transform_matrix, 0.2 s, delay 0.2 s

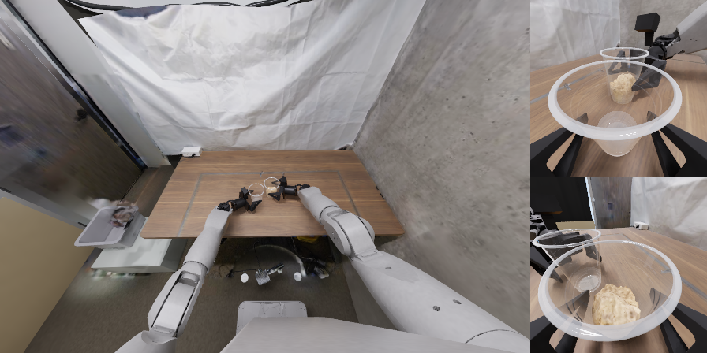R 727 14 62, 27 94 -22, 96 -27 0, 90. L 670 113 57, 56 -80 -21, -82 -57 0, 89. Base. Camera 158 61 830, 66 0 -75, 0 -100 1
right matrix: 0.059 0.962 0.267 0.727 0.212 -0.273 0.938 0.014 0.975 0.002 -0.220 0.062; gripper: 0.090
left matrix: 0.122 -0.820 0.559 0.670 -0.173 -0.572 -0.801 0.113 0.977 0.001 -0.212 0.057; gripper: 0.089
base: 0.000 0.000 0.000

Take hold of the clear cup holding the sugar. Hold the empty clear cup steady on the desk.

right matrix: 0.054 0.961 0.272 0.729 0.197 -0.277 0.940 0.022 0.979 0.002 -0.204 0.063; gripper: 0.074
left matrix: 0.117 -0.820 0.561 0.675 -0.171 -0.573 -0.802 0.111 0.978 -0.002 -0.207 0.059; gripper: 0.074
